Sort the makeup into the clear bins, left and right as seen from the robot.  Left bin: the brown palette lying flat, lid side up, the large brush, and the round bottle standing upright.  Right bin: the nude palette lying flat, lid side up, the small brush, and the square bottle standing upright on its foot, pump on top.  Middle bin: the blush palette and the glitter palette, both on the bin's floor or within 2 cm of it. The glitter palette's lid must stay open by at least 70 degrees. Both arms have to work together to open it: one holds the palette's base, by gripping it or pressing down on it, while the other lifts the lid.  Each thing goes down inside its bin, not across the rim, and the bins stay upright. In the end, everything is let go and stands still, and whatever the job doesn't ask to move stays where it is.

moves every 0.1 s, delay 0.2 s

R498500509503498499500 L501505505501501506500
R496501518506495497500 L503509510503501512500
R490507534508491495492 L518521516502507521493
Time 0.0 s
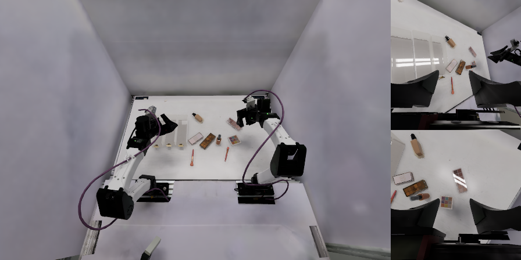C558 R569703395466568565590503543083 L459684375545538581579441484082

R483510549511487494491 L534528519503512528493
R476515560511484493493 L552534519504519532495
R471514568512482493500 L561531518507522534500
R472518563510483494500 L568529512510525532500
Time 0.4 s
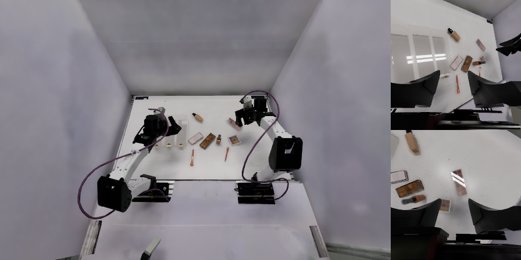C558 R568708400465570562588501548076 L464693376543548576586452482076

R473524556507484496500 L572530507511527531500
R478527539503488497500 L571533499510526526500
R482527528500491499500 L569534493508525523500
R486516518501494500500 L556530493505519515500
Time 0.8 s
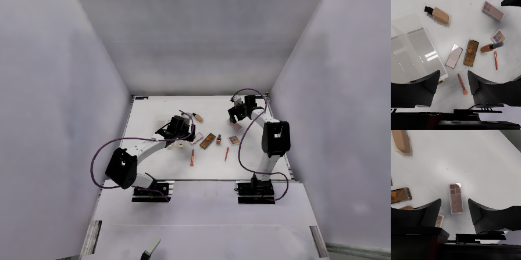C558 R561722417461573557579495561075 L487713374544568559587484454076

R488505514502496502500 L546526495503514509500
R490495512504497502500 L528515501502507503500
R490489512505497502500 L519508504501503500500
R490488513505497502500 L515496507503502498500
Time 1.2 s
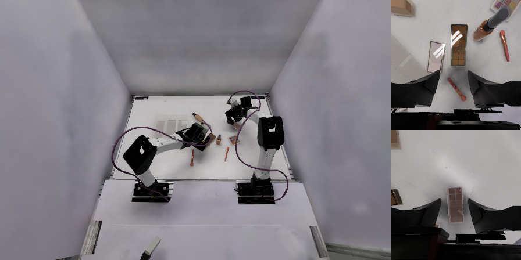C558 R560732419461576551577497563075 L502729368541578547577498436076

R490488513505497502500 L514489509504501497500
R490488512505497502500 L515487509505501496500
R490490510505497502500 L515486509505501496500
R491491508504497502500 L514487508505501496500
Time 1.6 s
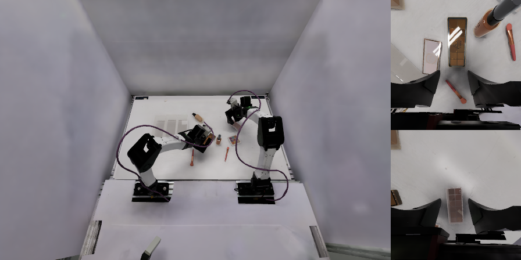C558 R559731420461576552577497563075 L503732367540580545576499435076

R493494506503497502500 L513487508504501496500
R497496504 L512489507504501497500
R500498503 L508492506503501498500
R501501500 L504497503
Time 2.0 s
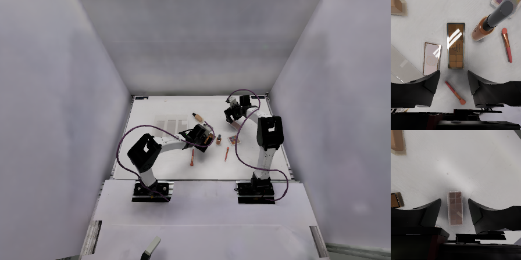C558 R557729422458574553576496565075 L505730368542578547576499435076

hold
L498502499
R502501500
hold
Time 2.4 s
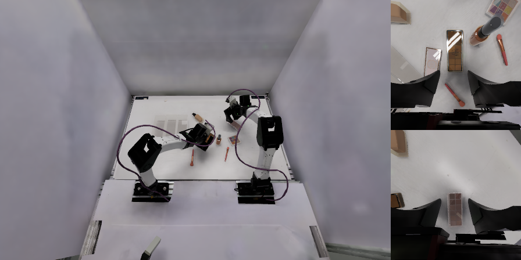C558 R557729422457573553575496566075 L506729370543576548576499435076

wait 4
L500504499
L500507500498500501500
L502516501497500503500
L503524501495500504500
L504527501495500505500
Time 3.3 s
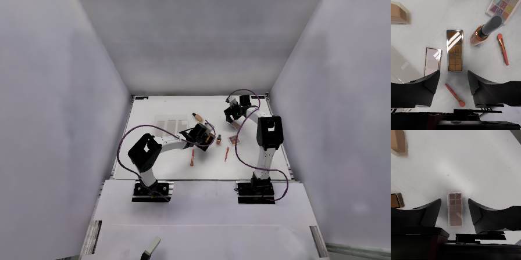C558 R557729422457573553575496566075 L506730370543577548575499434076

L504525501495500505500
L504517500497500503500
L503512500498500502500
L501507500
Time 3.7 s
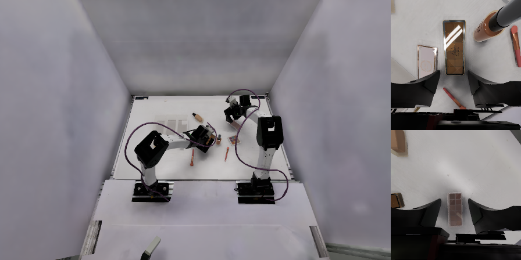C558 R557729422457573553575496566075 L507738370538582544575500434076

L501504500
L501504500499500500460
L501503500499500501460
L500504500499500501460
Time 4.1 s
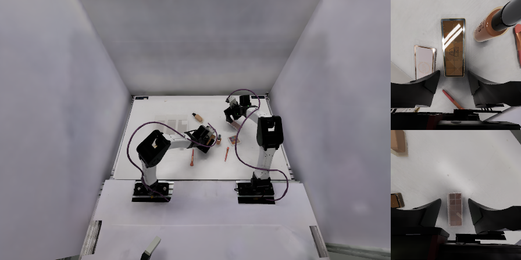C558 R557729422457573553575496566075 L507740370537582543575500434071

L500504500499499501460
L499503499499499501460
L499503499499500501460
L498503498
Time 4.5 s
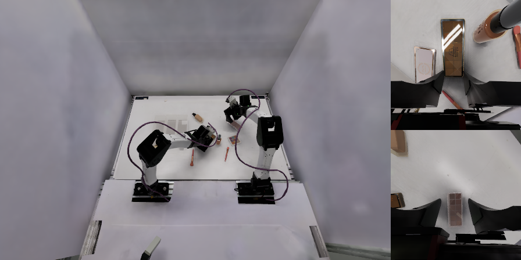C558 R557729422457573553575496566075 L507740370538582543575500434049

L498503498
L498503498
L498503498
L496497496
L494491495498500502490
L488475490497500503490
L482458485497500503490
L473439487497497503490
L468422495498494501490
L457417510496488502490
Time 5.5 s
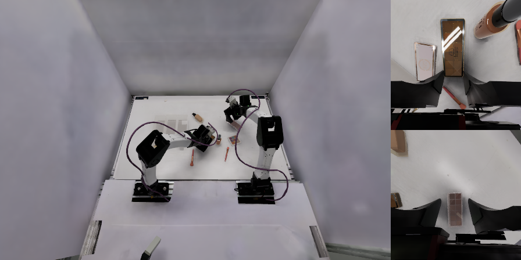C558 R557729422457573553575496566075 L504737367534585540575501434050

L442424517493483505490
L425438524489478507490
L417449524486476508490
L419458525487476506490
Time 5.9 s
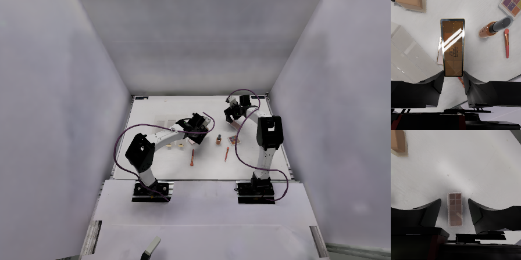C558 R557729422457573553575496566075 L495716372528587541582501442050

L425466527489477503490
L427485523488478503490
L427497519487479502490
L428506519488479501490
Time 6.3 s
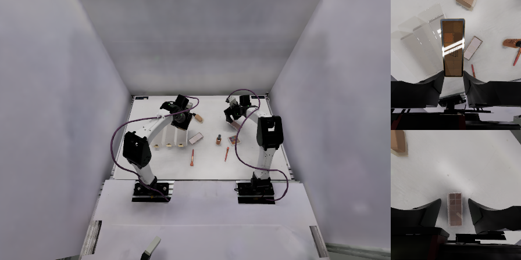C558 R557729422457573553575496566075 L471703385512592538594502466050

L429511520490479500490
L446509516494484498490
L462507513498489498490
L483499506500495497490
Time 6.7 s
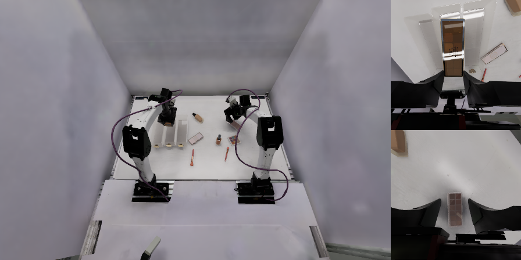C558 R557729422457573553575496566075 L448707393500596528600503491050

L496492504502499497490
L501490503503501497490
L501490503503501497490
L500491502503500498490
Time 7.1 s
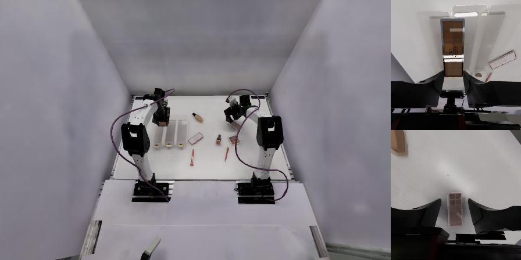C558 R557729422457573553575496566075 L440710395498597525600503498050

L500490502503500498490
L500491502503500498490
L500491501503500498490
L501492500
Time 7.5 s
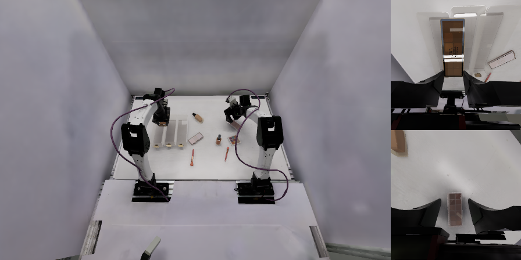C558 R557729422457573553575496566075 L440710395498597525600502498050

L500493500
L499493500
L499493500
L499495500
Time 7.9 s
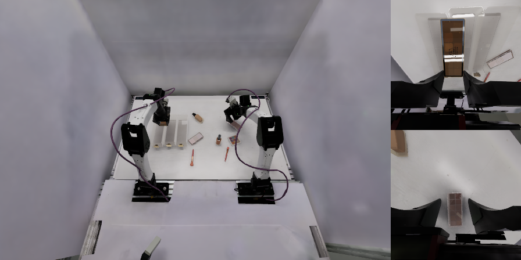C558 R557729422457573553575496566075 L441709395500597526600501497050

L499498500
hold
L499503501
L499503501
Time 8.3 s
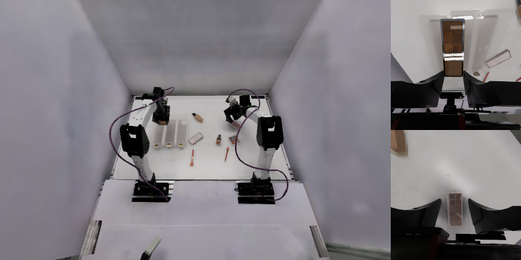C558 R557729422457573553575496566075 L441707395500596528600500497050

L500503501
L500503500
L500503501
L500503500
L500503500
L500503500
L500503500
L500503499
R500499500 L496503501500503500490
R499497501501499499500 L491503502500505500490
R499499503 L479505504502505500490
R499500506 L468507505503504500490
R499510507499499499500 L466515506504502500490
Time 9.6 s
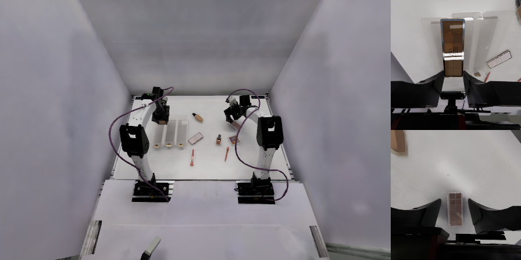C558 R557729422457573553575496566075 L440707396501596529600501496050

R499519506497499499500 L468518508506500500490
R500526502495499499500 L482525509507500500490
R500528499494499499500 L492529510508500499490
R500520497495499499500 L500532506506500499490
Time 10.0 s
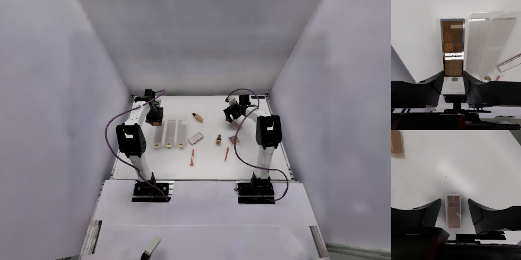C558 R557730425458573553575495566075 L429712398500596530600501497050

R500512499 L502534503504500499490
R500504499 L503529499502501499490
L503527495499500499490
R500500500501500500460 L503522491497500499490
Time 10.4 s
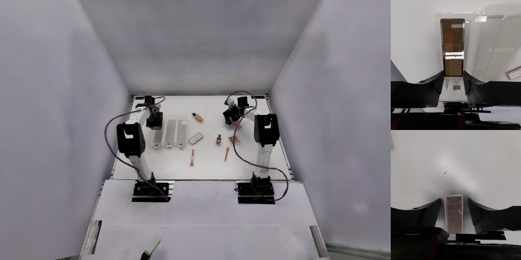C558 R557739424458577548575499567075 L426725397499595531600502498050

R500500500501500500460 L502518489495500499490
R500500500501500500460 L502514490495500499490
R500500500500499500460 L502511492496500499490
R500500500500499500460 L502511493496500499514
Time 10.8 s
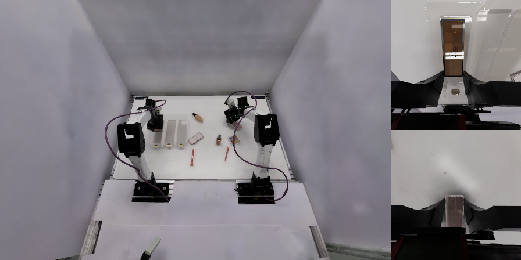C558 R557739424458577548575499567049 L426729396499595531600501498050

R500500500500499500460 L502511493496500499507
L502511493496500499506
L503511492496500499500
L502510493496500499500
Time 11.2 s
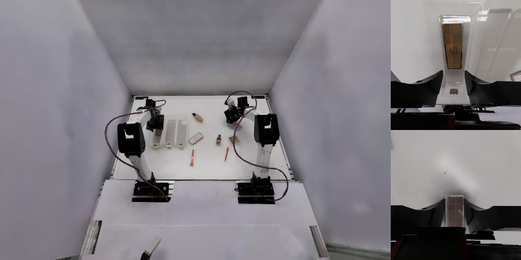C558 R557739424458577548575499567049 L427729396500595531600501498058

L502508494497500499500
L501504497
R499494498500501500490 L501497494497500499500
R500488497 L501492490495500499500
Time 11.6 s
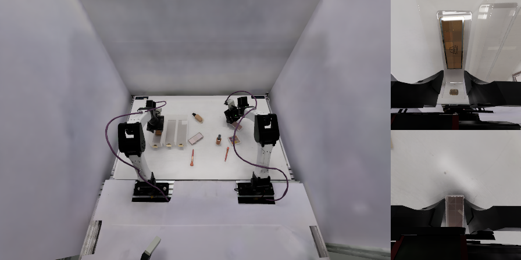C558 R557739424458577548574499567049 L427731395500596529600501498055

R501472491497507499490 L502473482491501499500
R503457486494513498490 L502454474488501499500
R495435487496520494490 L500439480493500500500
R483414493501526492490 L497433485500500500500
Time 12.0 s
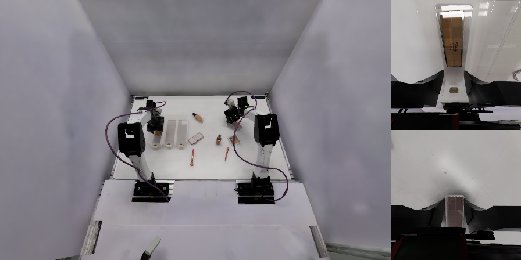C558 R557739423458577548574499567049 L427731393500597526600500498055

R464404499508528491490 L491435479506499500500
R452405500511530491490 L485434474511498500500
R445417497513532493490 L479437461514498500500
R444428496515534495490 L474446447513497500500
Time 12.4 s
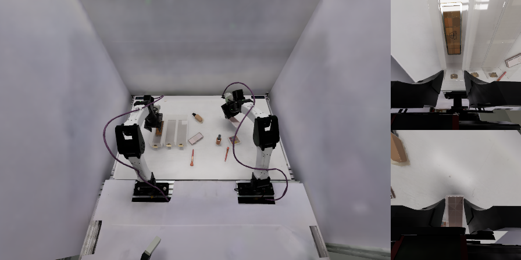C558 R550720422474581553584493553049 L427716388501598521600499498055

R439437496519535500490 L474459437509497501500
R434444499523536503490 L475465438507496501500
R427459502525535508490 L481473455507496501500
R422471503527534512490 L486479470506496501500
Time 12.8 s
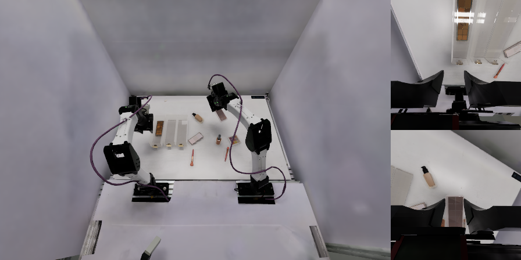C558 R526697422488571569593483533049 L418701375499594535600499504055

R420485500527531516490 L494487484504498501500
R419489500528529520490 L498493492
R425502498526523519490 L501496494
R431512497522517518490 L501495495
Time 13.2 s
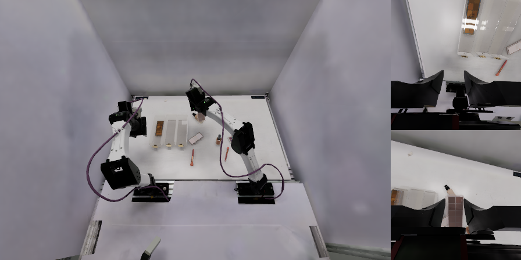C558 R496692420499555584598486510049 L413696366496592540600500510055

R453519495514510511490 L501494495
R468518496508505506490 L501494495
R485502500506504505490 L501494496
R495487504507505506490 L501495497
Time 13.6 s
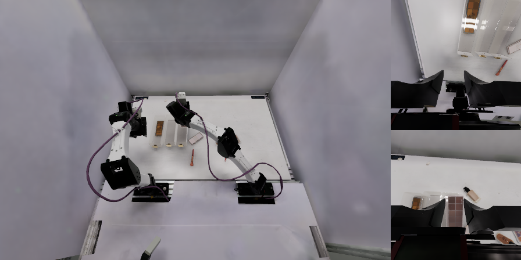C558 R473703416500544590600494503049 L413696366496592540600500510055

R500479506507506506490 L500497498
R501479506507506506490
R502480506507506506490
R503485504506506504490
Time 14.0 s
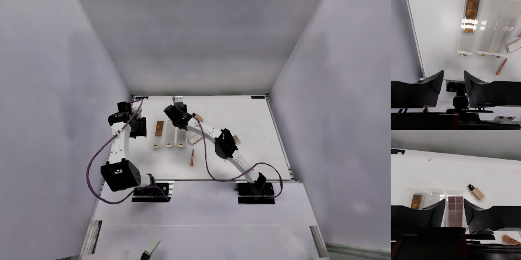C558 R470706415499544590600494504049 L414695365496591541600500509055

R504488503505506504490
R503490502504504503490
R502492502502503502490
R501494501
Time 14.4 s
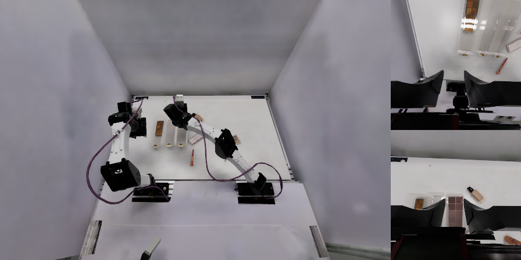C558 R471703416502540592600496500049 L414695365496591540600500509055

R501496499
hold
R501503498
R501503498
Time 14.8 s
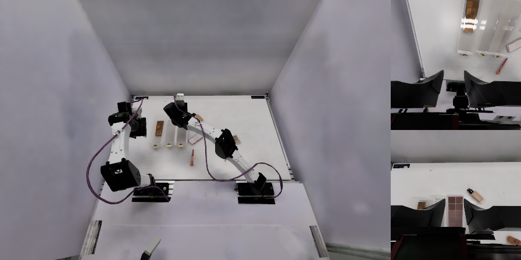C558 R471701417503538593600499497049 L414695365496591540600500509055

R501503498
R500502499
hold
hold
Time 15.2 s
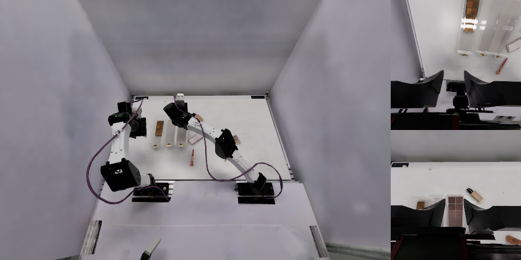C558 R471701417503538592600498497049 L414695365496591540600500509055

hold
R498499500
R498500500
R498501500
